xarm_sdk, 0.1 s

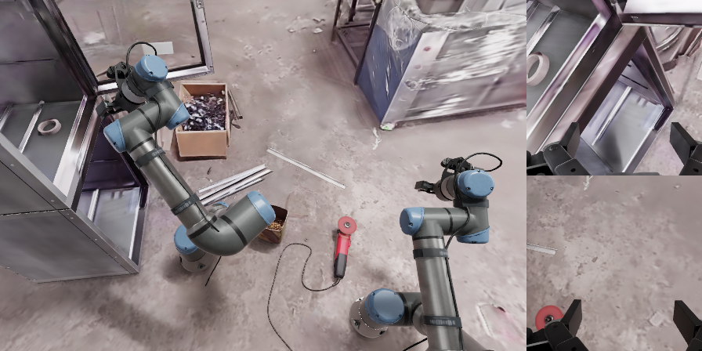R 379 -443 424, 48 -1 -88, -1 -100 1, 88. L 174 652 632, -6 68 -73, 80 -40 -44, 88. Camera -365 -62 1357, 54 19 -82, 33 -94 0
right.set_servo_cartesian([379.1, -443.2, 424.5, 179.6, -28.9, -0.2])
right.set_gripper_position(850)
left.set_servo_cartesian([174.0, 651.8, 631.8, -149.1, -31.5, 46.1])
left.set_gripper_position(850)

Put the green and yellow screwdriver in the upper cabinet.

left.set_servo_cartesian([173.2, 592.6, 613.8, -141.1, -24.6, 30.4])
left.set_gripper_position(849)
